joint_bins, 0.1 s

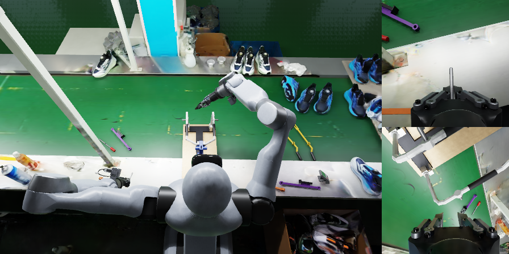R joints -118 -77 61 63 -61 25 53, 608 29 307, 1 67 -74, -88 36 32, 29. L joints 51 34 45 -131 -85 -6 -6, 231 432 75, 46 -7 -88, -22 -97 -4, 8. Camera -192 33 1330, 54 2 -84, 3 -100 -1

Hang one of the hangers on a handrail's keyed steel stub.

128 128 128 128 128 128 128 82 128 126 125 126 133 129 127 0
